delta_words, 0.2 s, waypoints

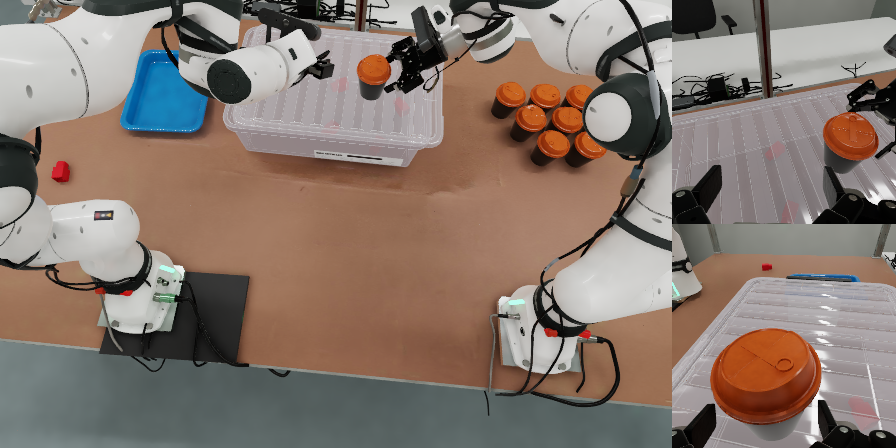R 135 807 751, -81 57 -8, -10 0 100, 89. L -52 679 691, 33 58 74, 91 0 -41, 89. Camera 1038, 1 93 37, 100 -1 0

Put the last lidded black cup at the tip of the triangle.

R left 15 down 4 near 1 tipaway 0 open 1 L open 1
